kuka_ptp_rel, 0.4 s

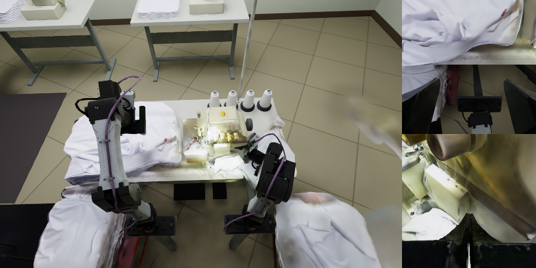R joints -24 91 20 52 -70 -17, 322 -182 85, 68 73 -12, 73 -68 -3, 0. L joints 10 86 111 -86 5 9, 281 251 305, 49 0 -87, 0 -100 0, 87. Camera -195 -23 970, 57 1 -82, -2 -100 -2

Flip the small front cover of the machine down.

R: PTP_REL {A1 5.01, A2 3.41, A3 1.35, A4 5.85, A5 3.41, A6 3.33}
